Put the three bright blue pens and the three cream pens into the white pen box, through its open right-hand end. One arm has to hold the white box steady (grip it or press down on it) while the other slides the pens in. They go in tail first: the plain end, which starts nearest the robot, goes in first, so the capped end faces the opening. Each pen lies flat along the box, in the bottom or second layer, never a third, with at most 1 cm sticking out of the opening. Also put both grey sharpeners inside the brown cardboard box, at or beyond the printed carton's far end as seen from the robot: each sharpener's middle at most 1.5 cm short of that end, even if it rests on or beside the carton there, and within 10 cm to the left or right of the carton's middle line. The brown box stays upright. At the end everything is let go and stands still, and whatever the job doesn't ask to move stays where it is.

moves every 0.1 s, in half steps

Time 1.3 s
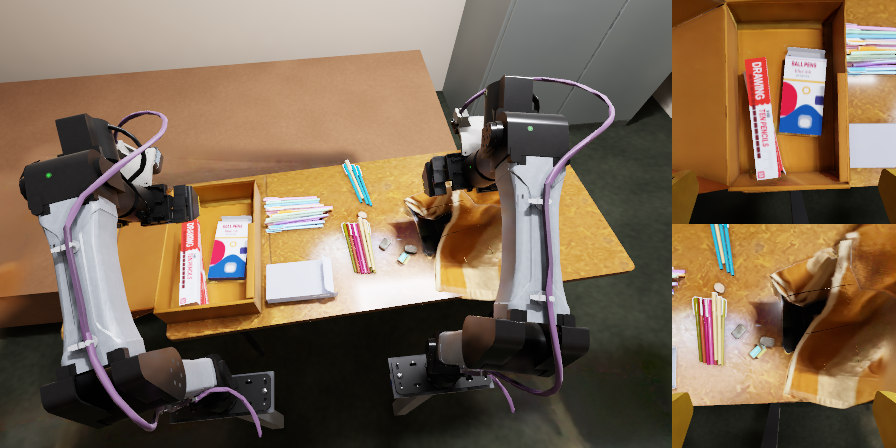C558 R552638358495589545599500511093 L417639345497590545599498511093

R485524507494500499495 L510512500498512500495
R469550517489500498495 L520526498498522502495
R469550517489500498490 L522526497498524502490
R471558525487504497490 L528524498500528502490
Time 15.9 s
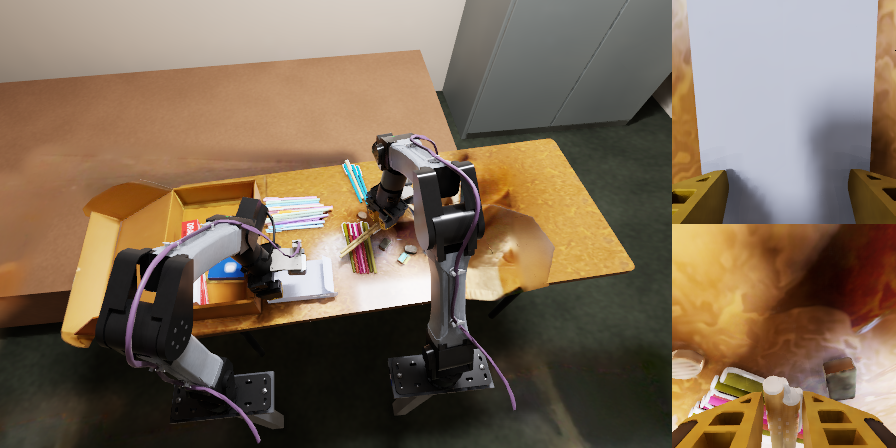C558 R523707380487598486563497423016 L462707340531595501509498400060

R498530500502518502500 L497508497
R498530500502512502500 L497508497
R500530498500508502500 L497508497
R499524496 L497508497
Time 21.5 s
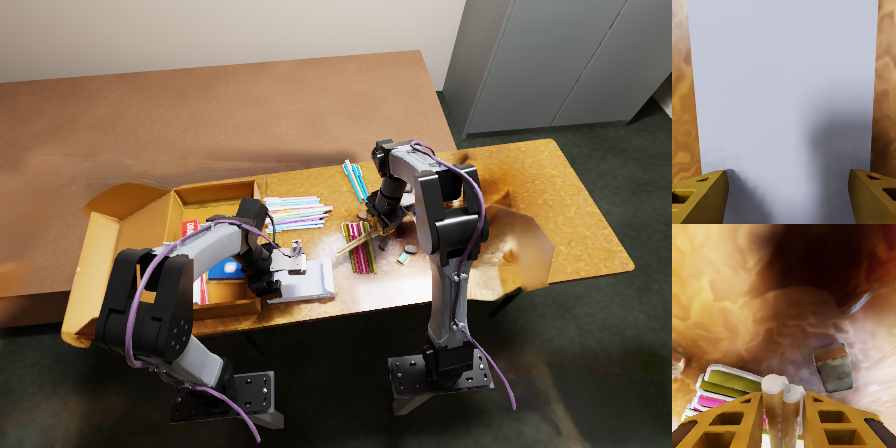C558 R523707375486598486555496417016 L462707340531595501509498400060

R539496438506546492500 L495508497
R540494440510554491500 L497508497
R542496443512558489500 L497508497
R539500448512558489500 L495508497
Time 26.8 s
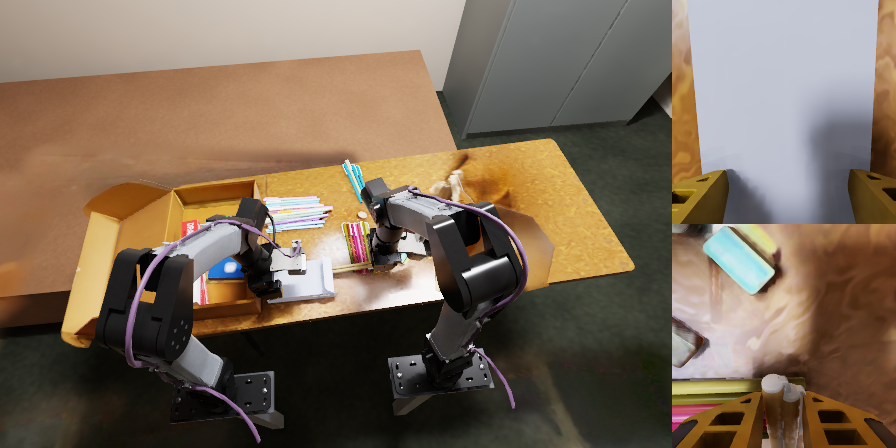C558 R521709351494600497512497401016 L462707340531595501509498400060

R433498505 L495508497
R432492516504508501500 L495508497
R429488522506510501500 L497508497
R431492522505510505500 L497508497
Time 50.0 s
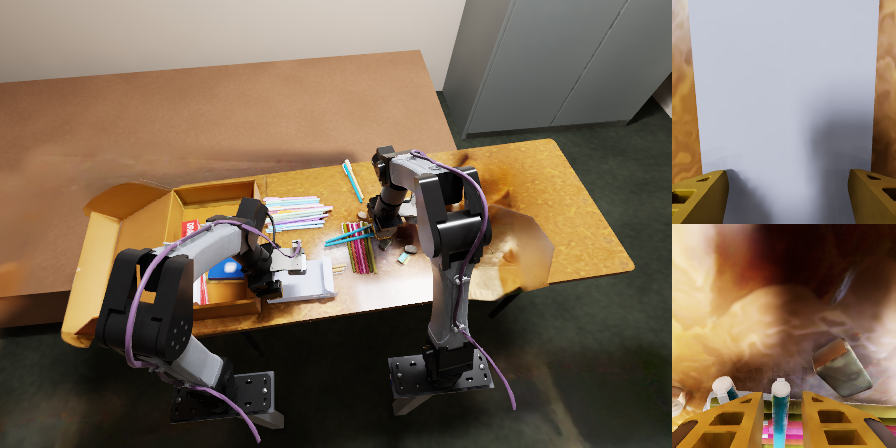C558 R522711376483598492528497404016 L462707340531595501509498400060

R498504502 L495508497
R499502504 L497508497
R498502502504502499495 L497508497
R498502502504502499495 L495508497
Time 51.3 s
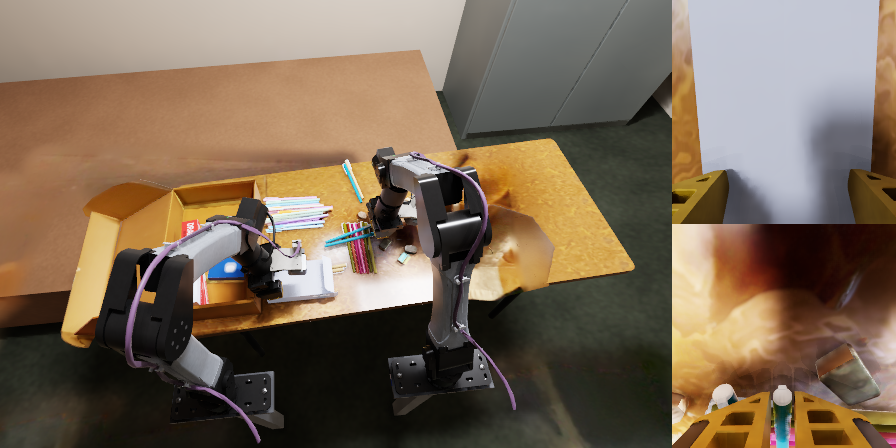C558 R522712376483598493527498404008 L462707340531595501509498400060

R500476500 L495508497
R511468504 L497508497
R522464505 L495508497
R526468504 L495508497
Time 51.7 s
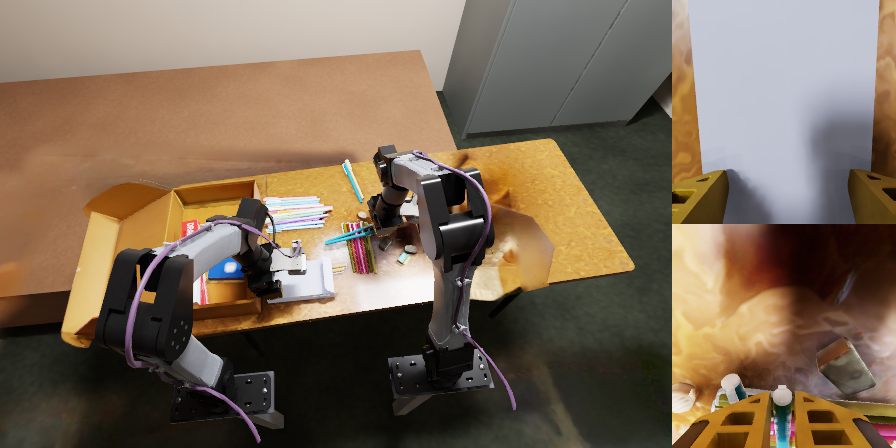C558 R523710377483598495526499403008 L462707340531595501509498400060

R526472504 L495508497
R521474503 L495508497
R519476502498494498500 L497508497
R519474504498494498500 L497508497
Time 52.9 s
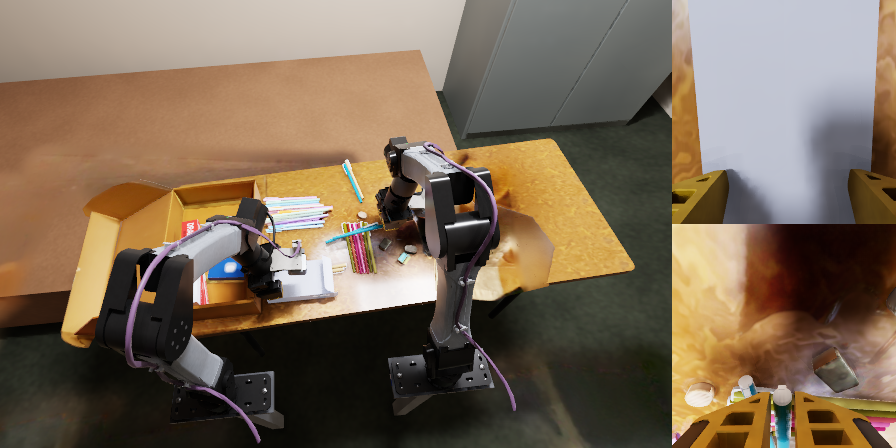C558 R527706378483598494527499404008 L462707340531595501509498400060

R503498495 L497508497
L497508497
L497508497
L495508497
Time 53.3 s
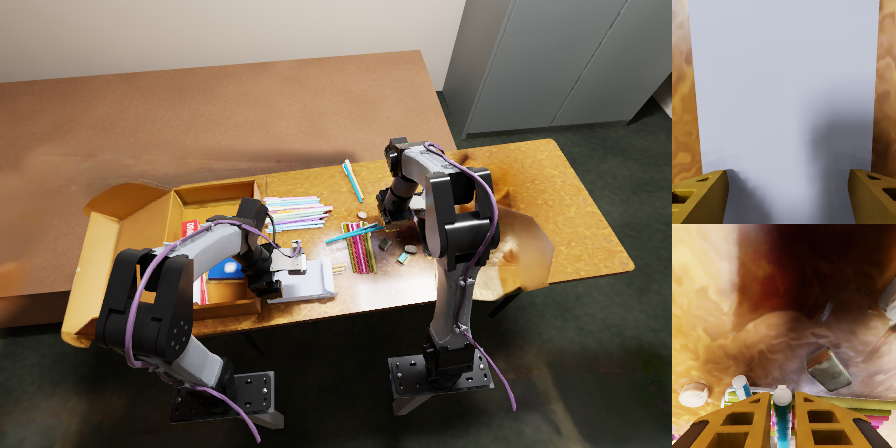C558 R527706378483598493527498404008 L462707340531595501509498400060

L495508497
L495508497
R505500478502506500500 L497508497
R510500455502510498500 L497508497
R516502427503514495500 L495508497
R518506418503518493500 L495508497
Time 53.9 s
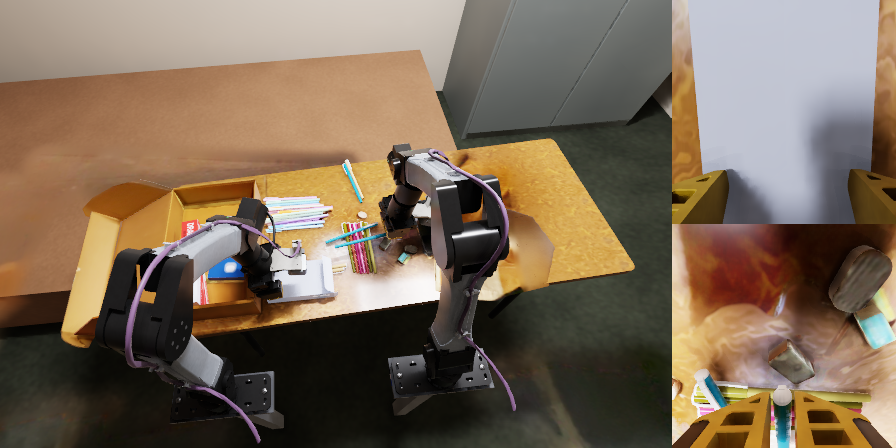C558 R529704369483598492525497403008 L462707340531595501509498400060

R519510430505520493500 L495508497
R517514432506522490500 L495508497
R517516432506522490500 L497508497
R515516439506520490500 L495508497
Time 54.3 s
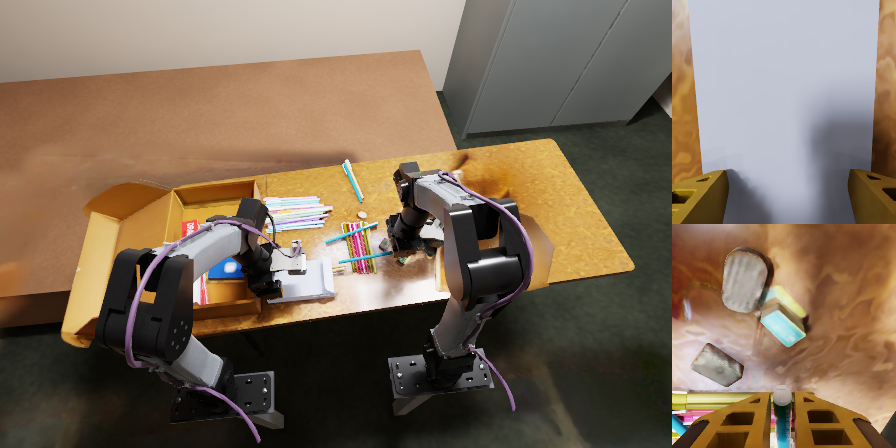C558 R532704356485599494516497401008 L462707340531595501509498400060

R509518457506516490500 L495508497
R501524469506514488500 L495508497
R494532481504510489500 L495508497
R491534488504506489500 L495508497
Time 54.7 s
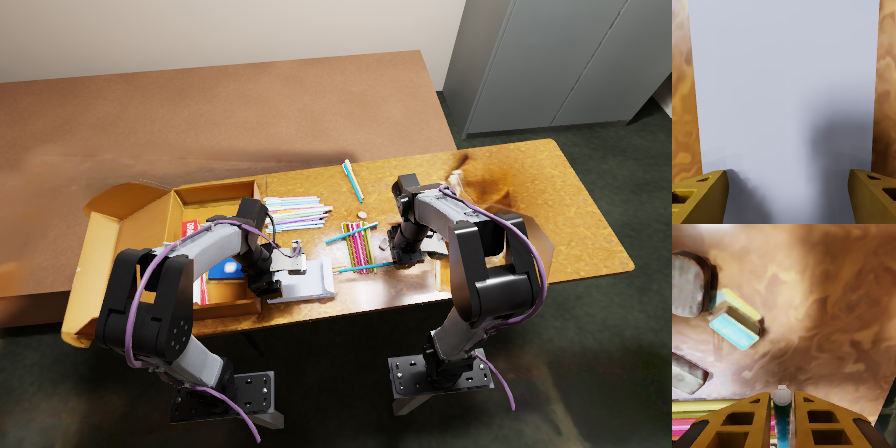C558 R532705351488599496511497401008 L462707340531595501509498400060

R495528497504506491500 L495508497
R498522500503504493500 L495508497
R493520497503504495500 L495508497
R485518495501504496500 L495508497
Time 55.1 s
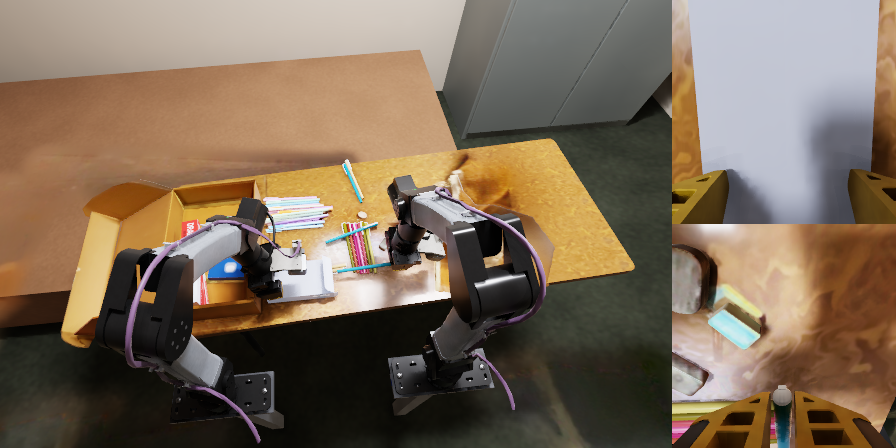C558 R531706351489599497511499401008 L462707340531595501509498400060

R478518495 L495508497
R478518493501504496500 L495508497
R483518496501504496500 L497508497
R485518497501504496500 L495508497
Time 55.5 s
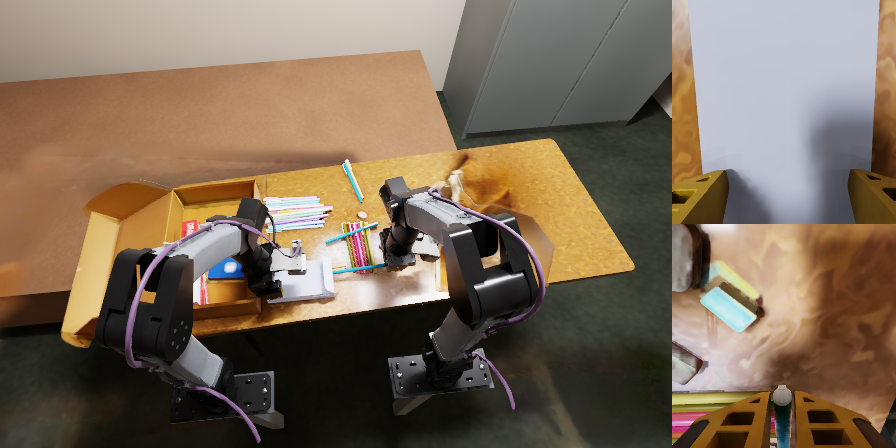C558 R528706350490600498510499401008 L462707340531595501509498400060

R481518496 L495508497
R474518496 L497508497
R475518498 L497508497
R479518497 L495508497
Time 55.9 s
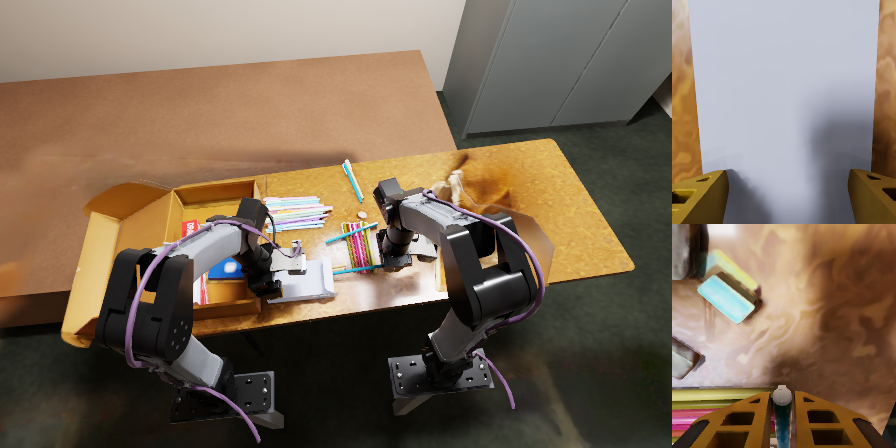C558 R527706350493600498511499401008 L462707340531595501509498400060

R487518499 L495508497
R489518498 L495508497
R489518498 L495508497
R489518498 L495508497
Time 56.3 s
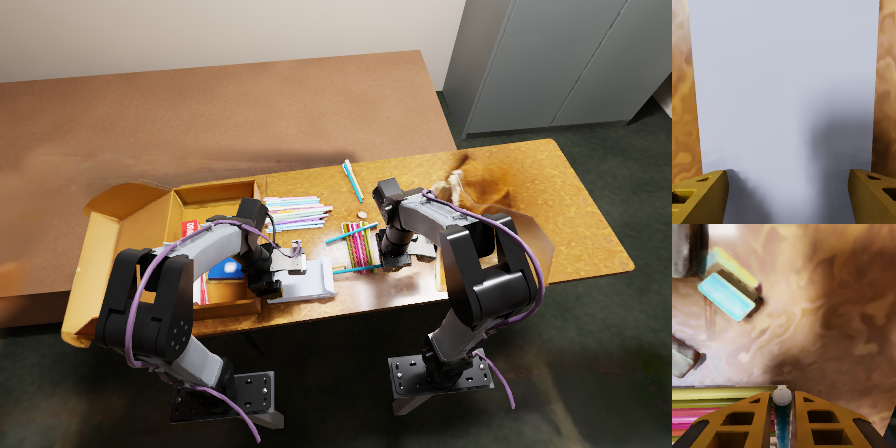C558 R526706350492600499510500400008 L462707340531595501509498400060

R489518498 L497508497
R493516495 L497508497
R498512492 L495508497
R501506494 L495508497
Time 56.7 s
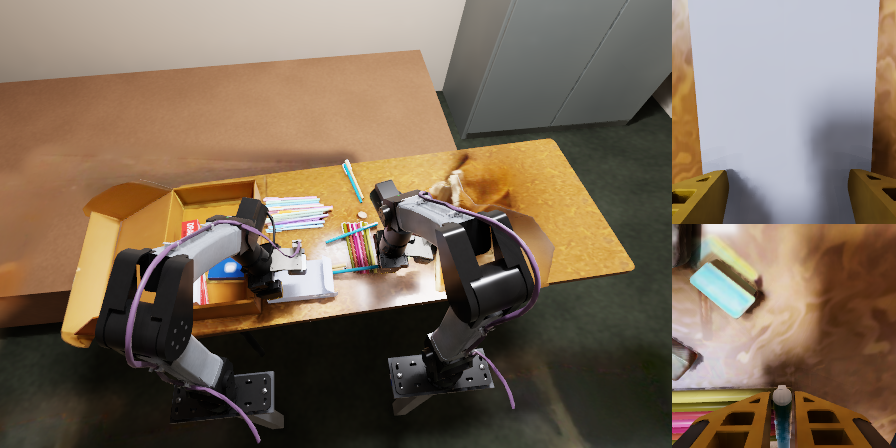C558 R525708350491600499509500400008 L462707340531595501509498400060

R501502496 L497508497
L497508497
L495508497
L495508497
L497508497
R483500496 L497508497
R466500493 L495508497
R450500495 L495508497
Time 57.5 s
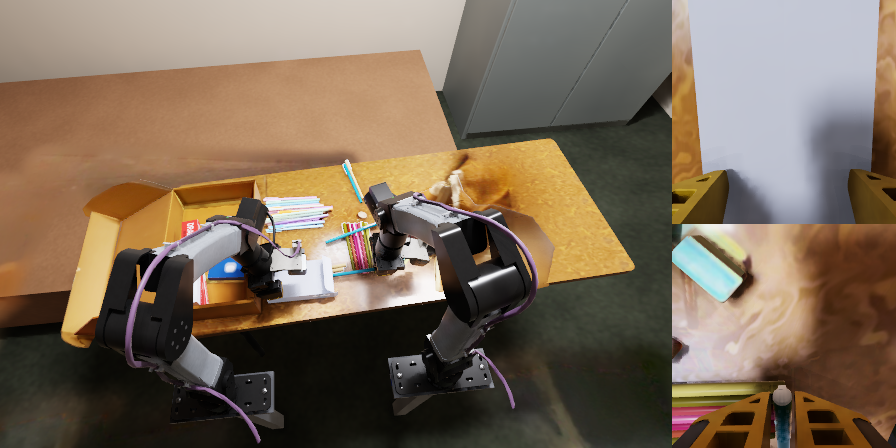C558 R522709348492600497511498401008 L462707340531595501509498400060

R445496500 L497508497
R443492509504506499500 L497508497
R438486516506506501500 L495508497
R437486519507506503500 L497508497
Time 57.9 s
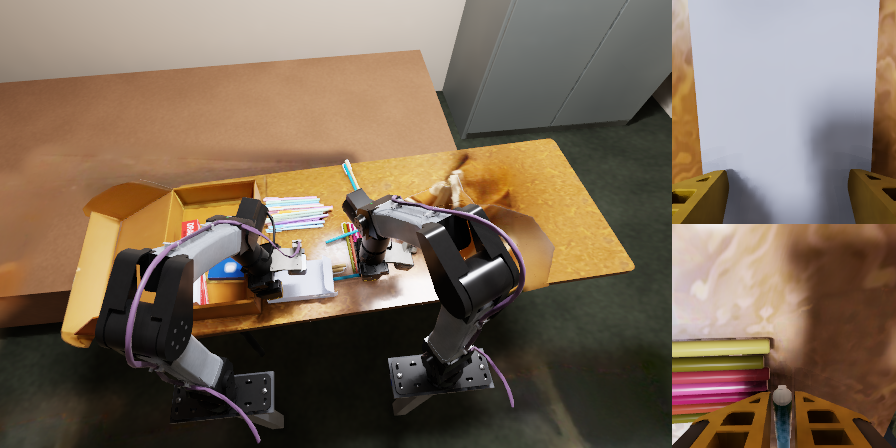C558 R513710346493600495512496401008 L462707340531595501509498400060

R440490518505504505500 L495508497
R443494519504502509500 L495508497
R443498521505500511500 L497508497
R454496523505500511500 L497508497
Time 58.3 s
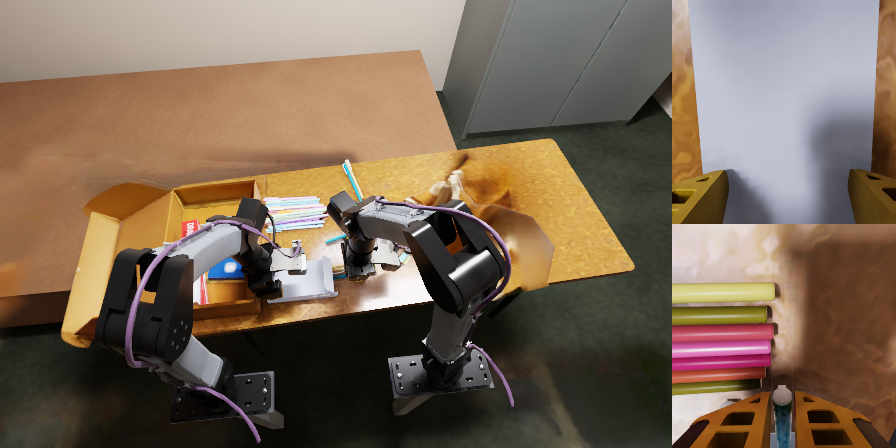C558 R506711346491599495513496401008 L462707340531595501509498400060

R456494522505498511500 L495508497
R460490521506498509500 L495508497
R460490521506496509500 L497508497
R466488520506498509500 L497508497
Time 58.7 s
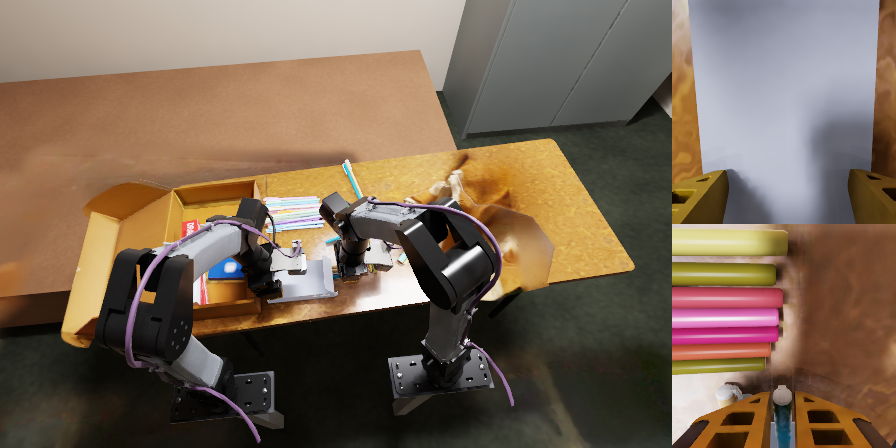C558 R501712346489599494515496401008 L462707340531595501509498400060

R470490521506498509500 L497508497
R470490519504498509500 L495508497
R468490520504498509500 L495508497
R466488520504496509500 L495508497
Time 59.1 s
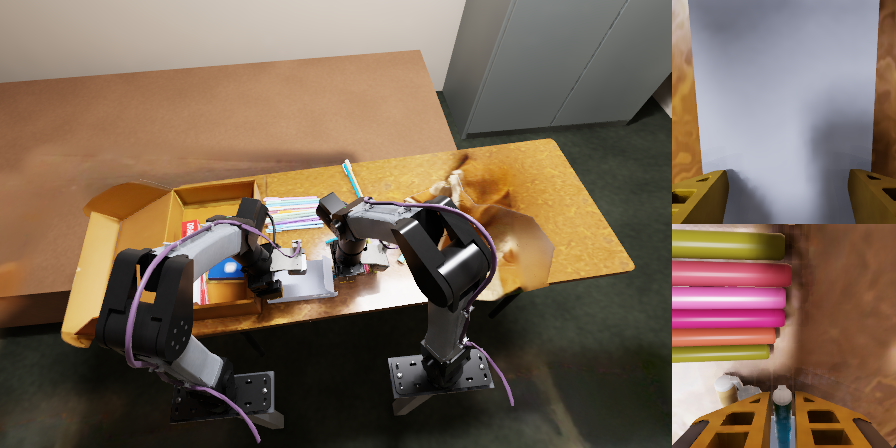C558 R499713346488599494517496402008 L462707340531595501509498400060

R468488520506498507500 L495508497
R474488520506498507500 L497508497
R480488519505500505500 L497508497
R484486518505500505500 L495508497
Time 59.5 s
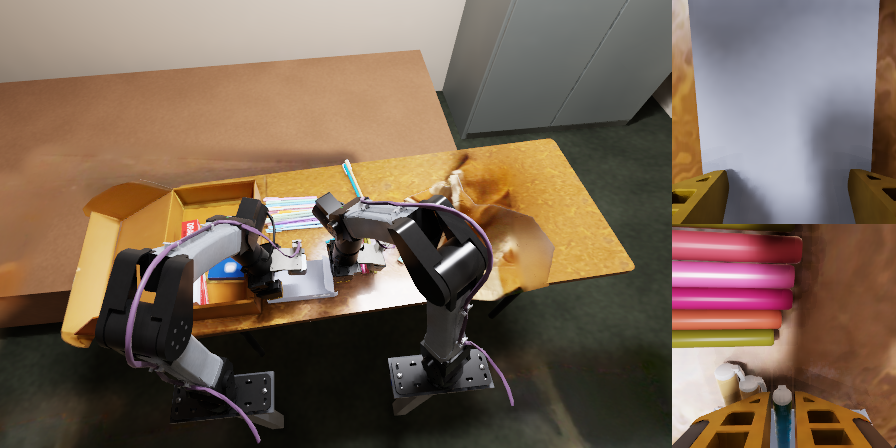C558 R497713346487599494518496402008 L462707340531595501509498400060

R484486520505500505500 L495508497
R486486518505500505514 L497508497
R486486518505500505511 L497508497
R489490513505500503507 L495508497
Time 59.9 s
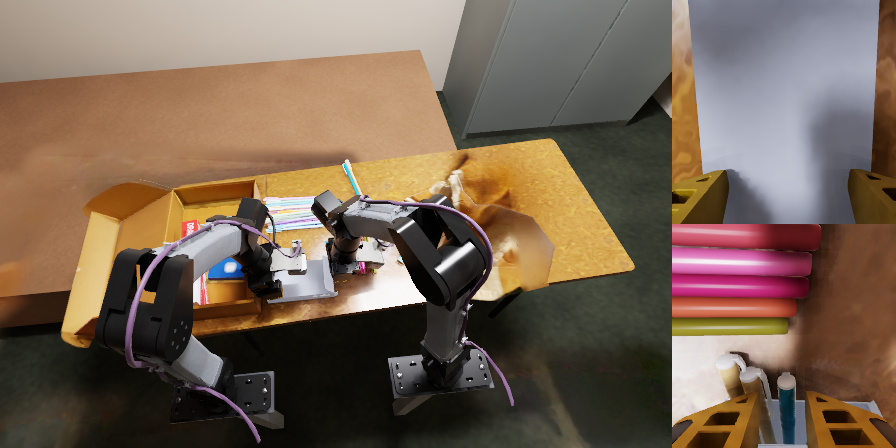C558 R496712348486599495518498402020 L462707340531595501509498400060

R494494508 L495508497
R497498505 L495508497
L495508497
L495508497
L495508497
L495508497
L497508497
L495508497
L495508497
L497508497
L495508497
L495508497
L497508497
L497508497
L495508497
L495508497
R507478503 L497508497
R516458507 L497508497
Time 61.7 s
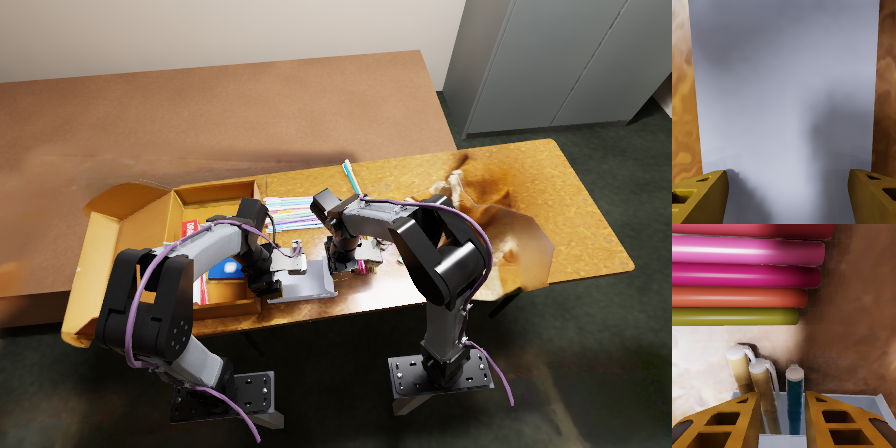C558 R495711349485599496518499402019 L462707340531595501509498400060

R532440534500496502500 L495508497
R550426556498490502500 L495508497
R565436567498484500500 L495508497
R567456559493478497500 L497508497
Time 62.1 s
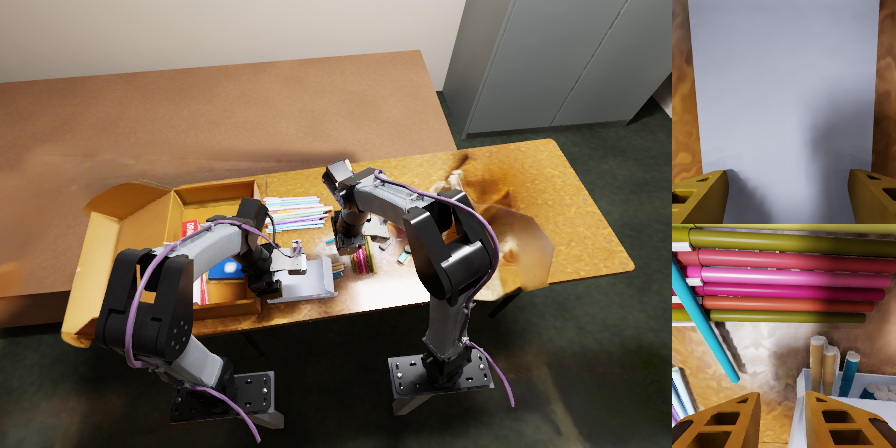C558 R500700363481598502518505402019 L462707340531595501509498400060

R562484539488474494500 L497508497
R561504533484474493500 L495508497
R556504530485474495500 L495508497
R550502530489476496500 L495508497
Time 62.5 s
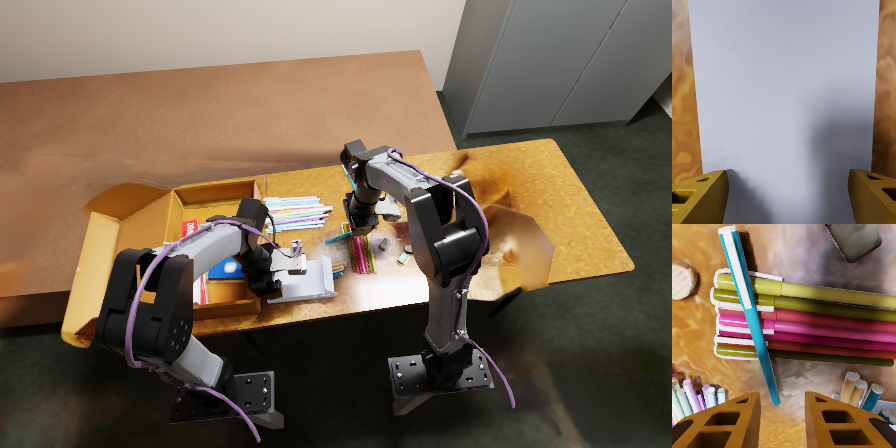C558 R507700373483599499526503403019 L462707340531595501509498400060

R541500519489478498500 L497508497
R531500501489482498500 L497508497
R526500498489486498500 L495508497
R524500497489488498500 L495508497
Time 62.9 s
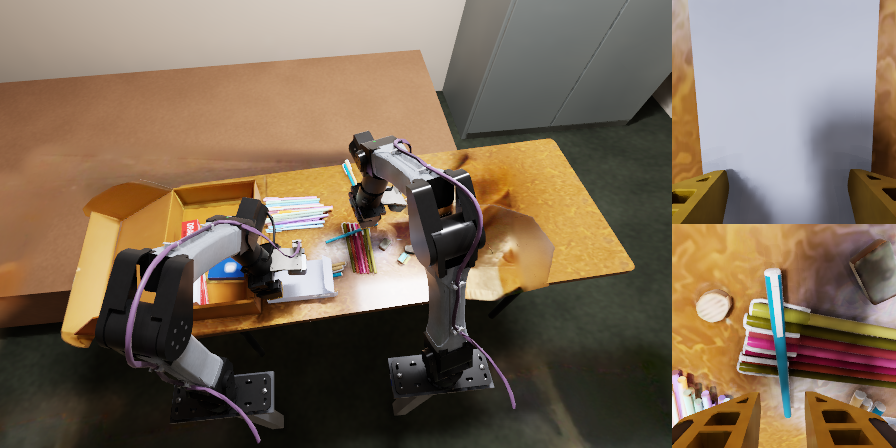C558 R511700378483599497532503405019 L462707340531595501509498400060

R525502501489490498500 L495508497
R524502499489492498500 L497508497
R523502495489492498500 L497508497
R521500495490492500500 L495508497
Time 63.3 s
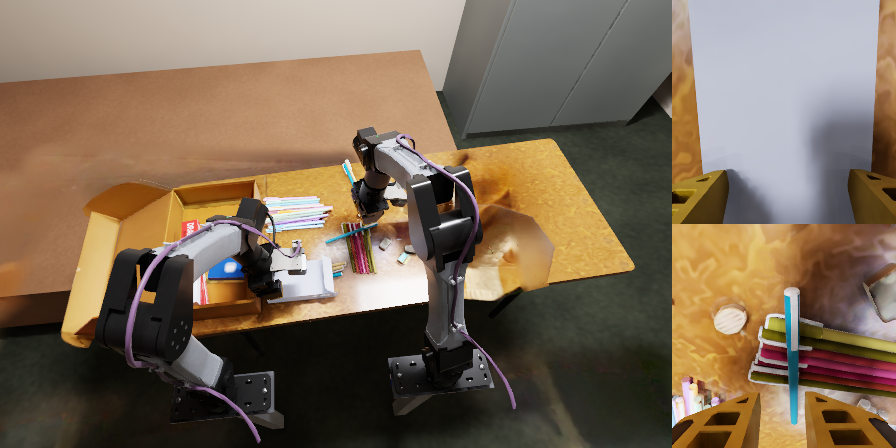C558 R512700381484599497535503406019 L462707340531595501509498400060

R521500495490492500500 L495508497
R521502495490494500500 L497508497
R518502488489494498500 L497508497
R514502482489496498500 L495508497
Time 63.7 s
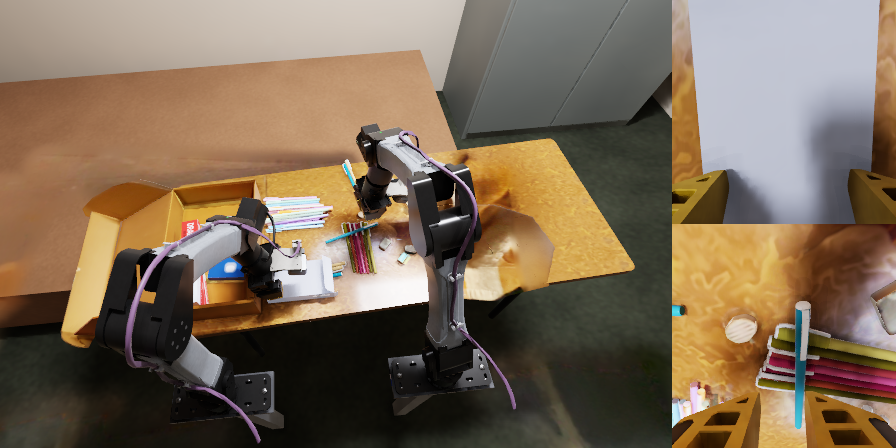C558 R514700383483599496536502407019 L462707340531595501509498400060

R512500479489496498500 L495508497
R512500481492496500500 L495508497
R510500481492496500500 L495508497
R511500483492498500500 L495508497
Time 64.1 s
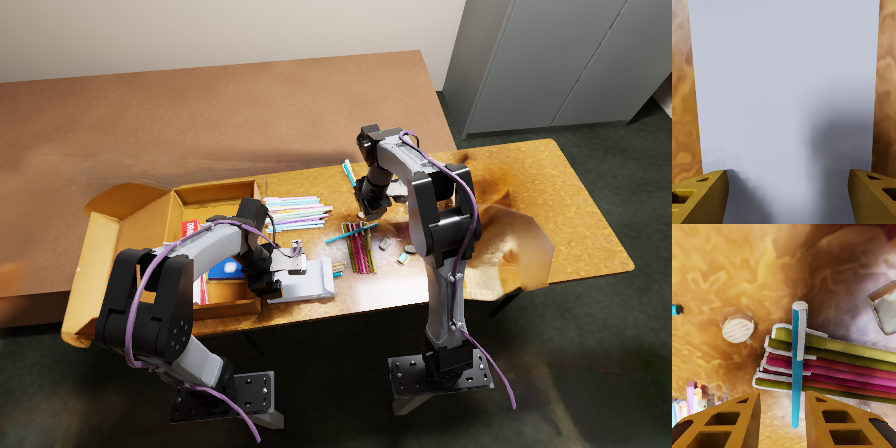C558 R514700383484599495537501407019 L462707340531595501509498400060

R511500483492498500500 L497508497
R508500488494498499500 L497508497
R504500491 L495508497
R501500496 L495508497
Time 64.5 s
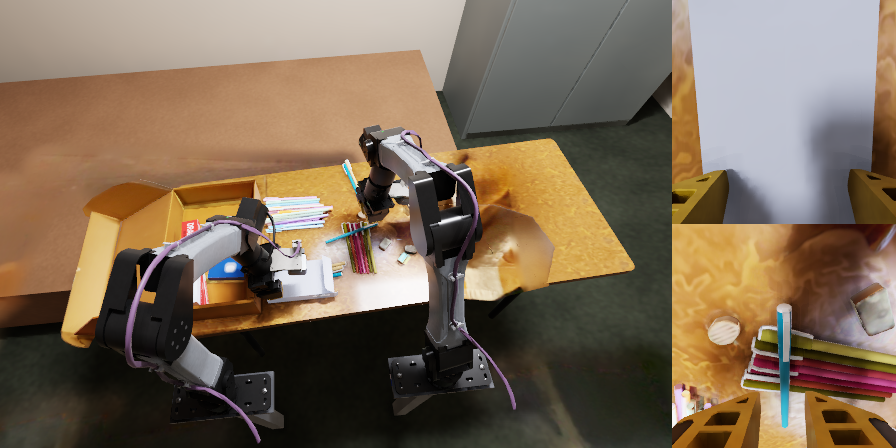C558 R515700381484598492538499407019 L462707340531595501509498400060

L497508497
L495508497
L495508497
L495508497
R510518506 L497508497
R521536510 L495508497
R530552514 L495508497
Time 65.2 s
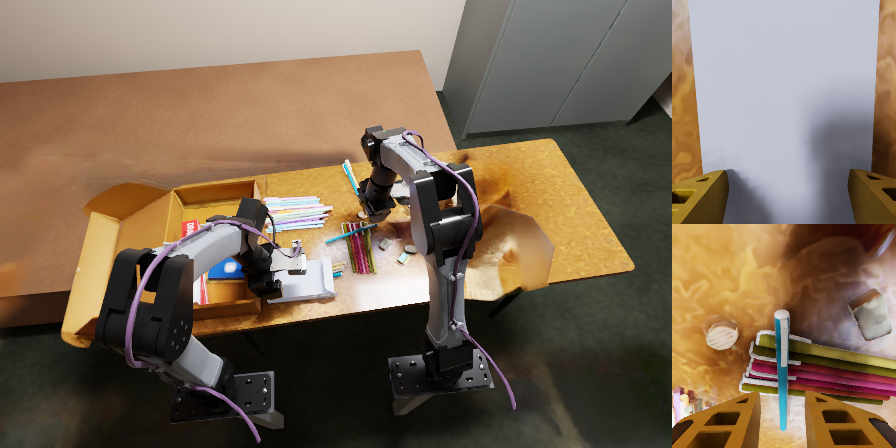C558 R517701381484598491538498407019 L462707340531595501509498400060

R532564515502502500500 L495508497
R521552512 L497508497
R507532511 L495508497
R499516513506498501500 L495508497
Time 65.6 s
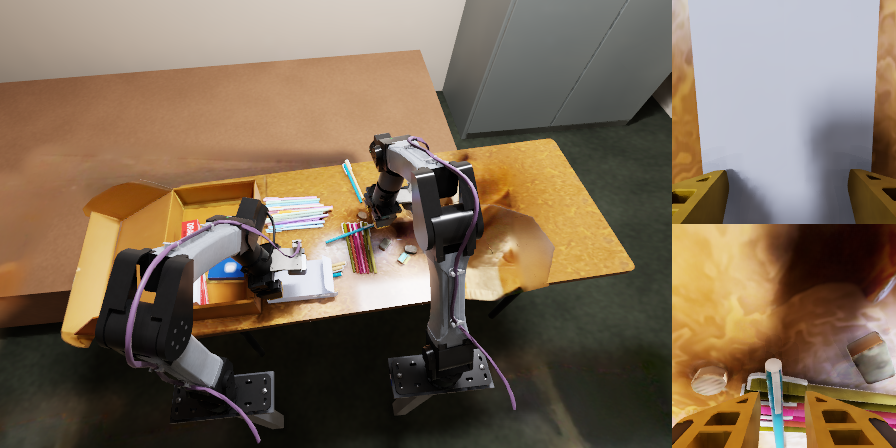C558 R520707382484598490536496407019 L462707340531595501509498400060

R498512511 L497508497
R497518507 L497508497
R497524507 L495508497
R499530504 L495508497
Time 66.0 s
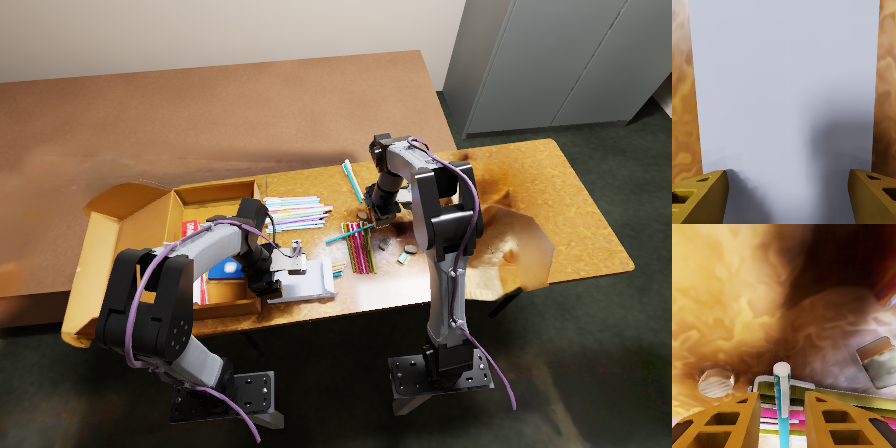C558 R520708383484598491537498407019 L462707340531595501509498400060

R500532502 L495508497
R500526500 L495508497
R500518502 L495508497
R498512502 L497508497
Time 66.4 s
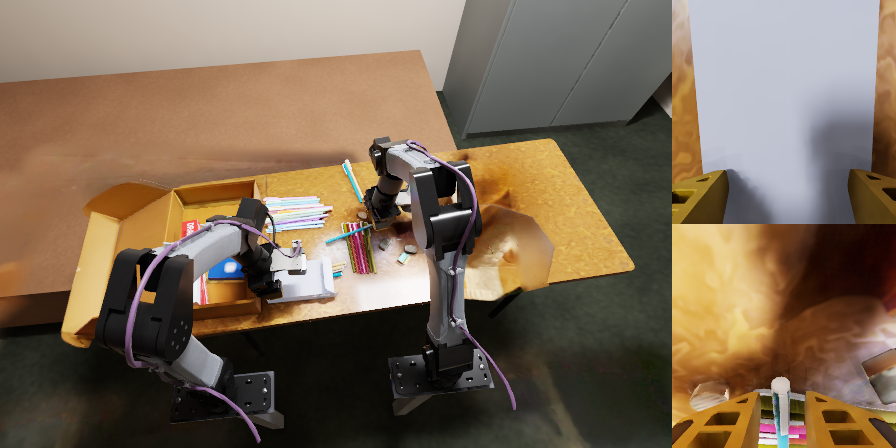C558 R520711383484598491537498407019 L462707340531595501509498400060

R498510502 L495508497
R500510500500500500495 L495508497
R500510500500500500495 L495508497
R500510500500500500491 L497508497
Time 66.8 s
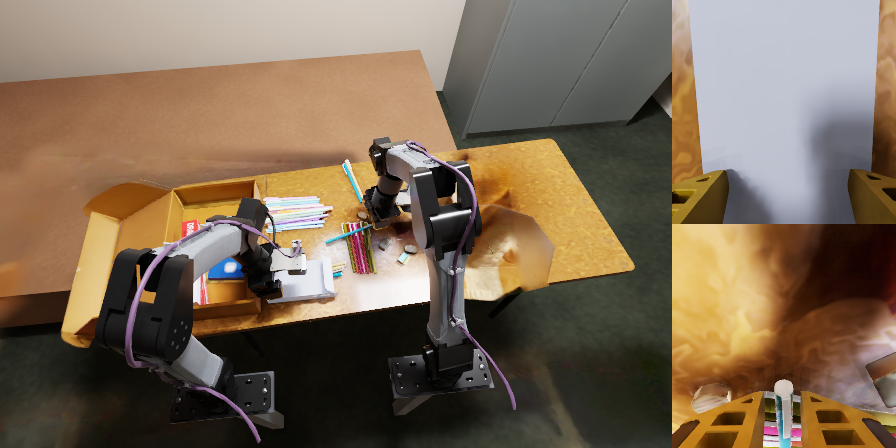C558 R520711383484598492537498407013 L462707340531595501509498400060

R500506500500500500492 L495508497
R500502500500500500494 L495508497
R500502500500500500495 L495508497
R500502500500500500495 L495508497
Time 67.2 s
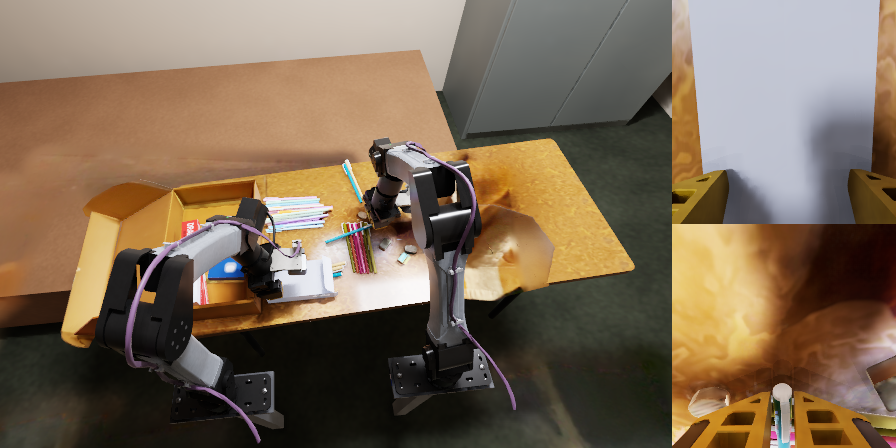C558 R520712383483598492537498407008 L462707340531595501509498400060

R500502500500500500495 L495508497
R500502500500500500505 L495508497
L495508497
R500490500 L497508497
R502480500 L497508497
R511472504 L495508497
R520464508 L495508497
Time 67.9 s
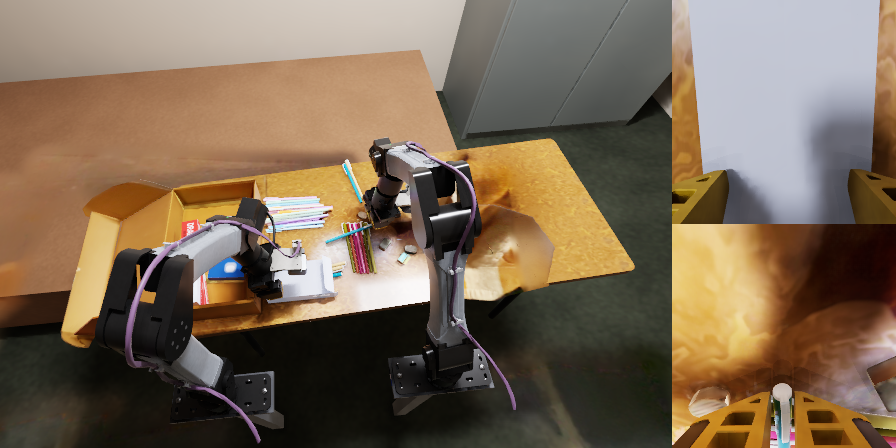C558 R521712383483598492537498407008 L462707340531595501509498400060

R525462509 L495508497
R525462511 L495508497
R520466508 L495508497
R518468506 L495508497
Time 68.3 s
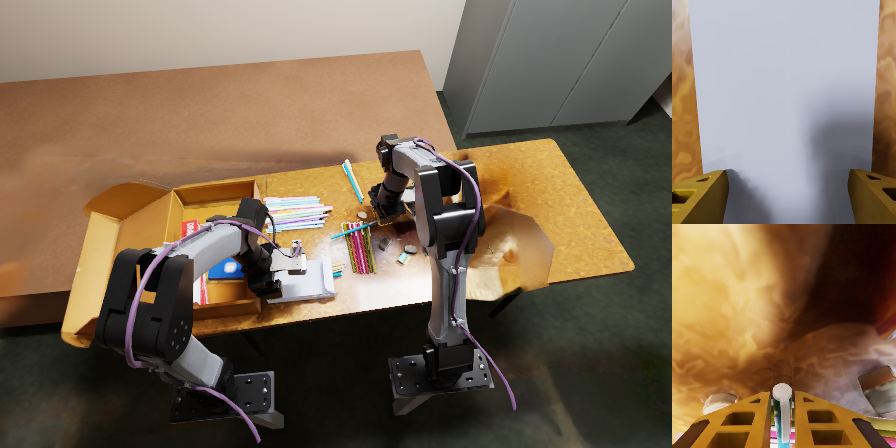C558 R524710385483598492537499407008 L462707340531595501509498400060

R518470506 L497508497
R517472504 L495508497
R512476499 L495508497
R506478499 L497508497
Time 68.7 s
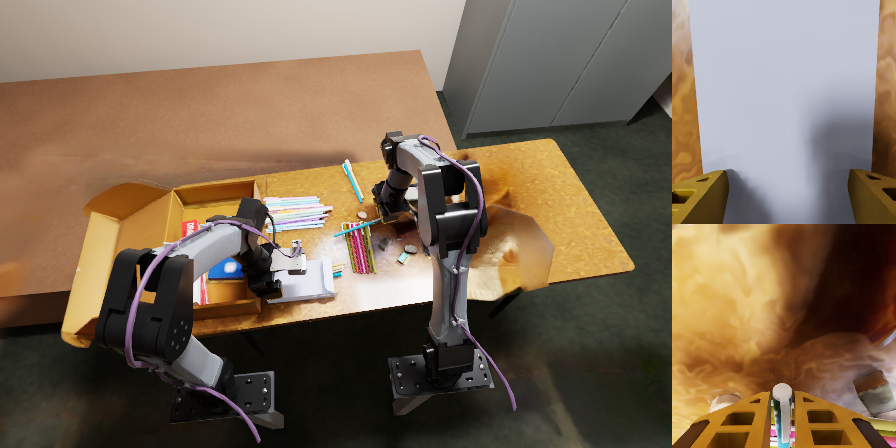C558 R526709386483598492537499407008 L462707340531595501509498400060

R504478499 L495508497
R502478500 L495508497
R502478500 L495508497
R502482500 L495508497
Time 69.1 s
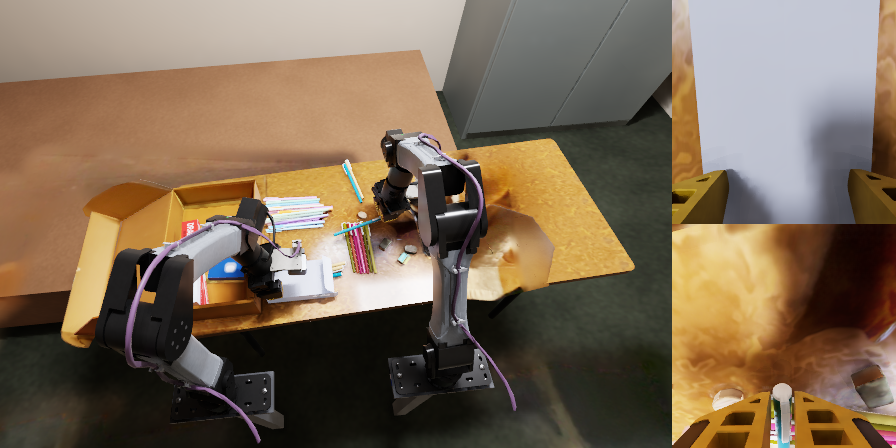C558 R526707386483598492537499407008 L462707340531595501509498400060

R502488498 L497508497
R503494497 L497508497
R502496500 L495508497
R500496502 L495508497
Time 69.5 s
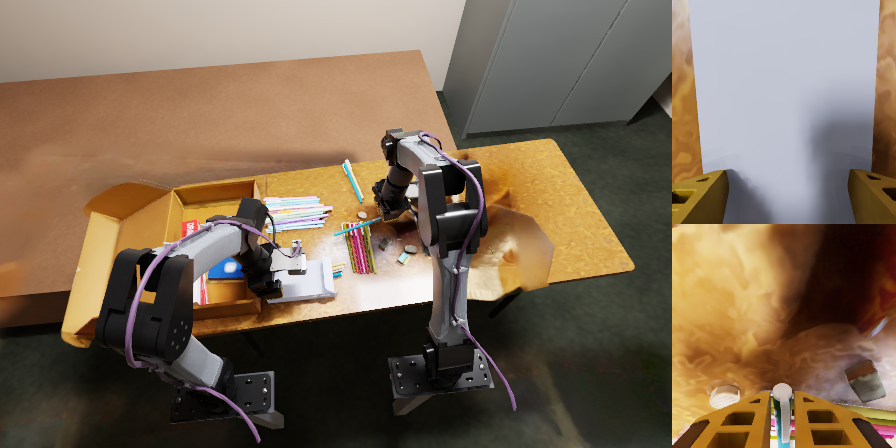C558 R526706385483598491537497407008 L462707340531595501509498400060

R500496502 L495508497
R498496502 L495508497
R499496504 L495508497
R498496502 L495508497
R498496502 L495508497
R500498502 L495508497
L495508497
L497508497
R505494478503506497500 L495508497
R510490455503510495500 L495508497
R515490429503516495500 L497508497
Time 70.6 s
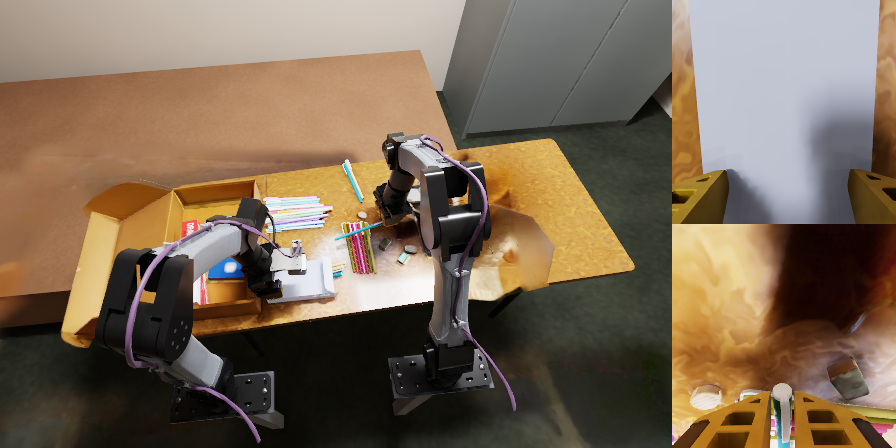C558 R527706380483598489536496407008 L462707340531595501509498400060

R517488422506522492500 L495508497
R515492441508522492500 L495508497
R517500441508522490500 L495508497
R519506440510524490500 L495508497
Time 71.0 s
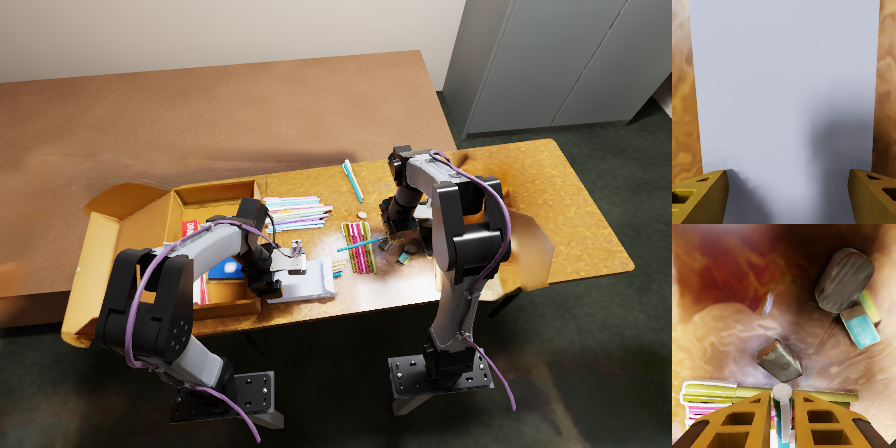C558 R530704367484598491527496404008 L462707340531595501509498400060

R520508428508524488500 L495508497
R518506424509526488500 L495508497
R515506431509524488500 L495508497
R510510446508520490500 L495508497
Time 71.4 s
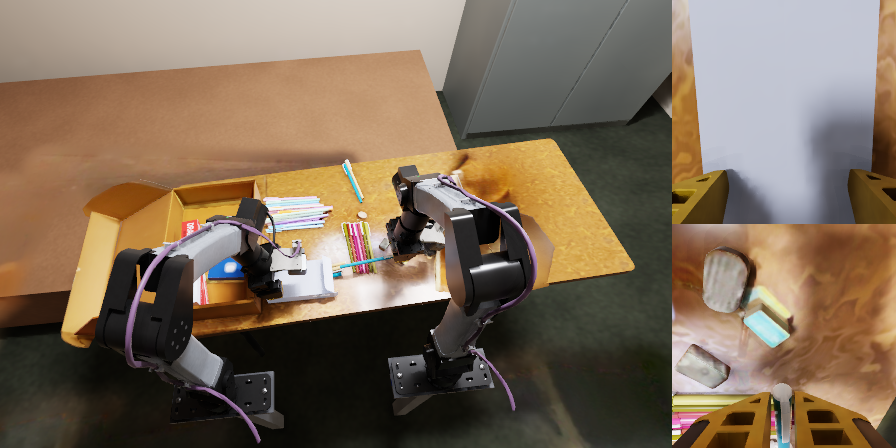C558 R532704354487599494517496401008 L462707340531595501509498400060

R506514464508518490500 L495508497
R502520475506514490500 L495508497
R496524482506510488500 L497508497
R494526491506508488500 L495508497
